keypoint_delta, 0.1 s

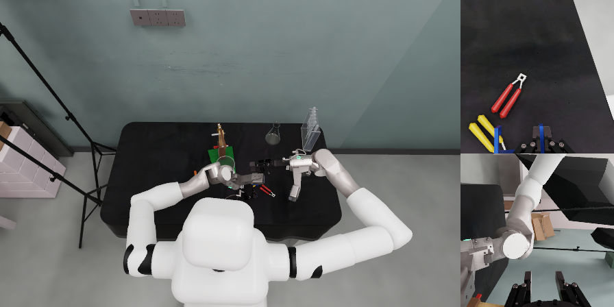R 106 889 482, -99 17 1, -17 -99 1, 33. L 141 1185 487, 66 75 -6, -10 0 -99, 5. Camera 1243, 1 85 52, 100 -2 0

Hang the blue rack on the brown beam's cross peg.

R500500500501505500499496500 L478498498528474513524475503
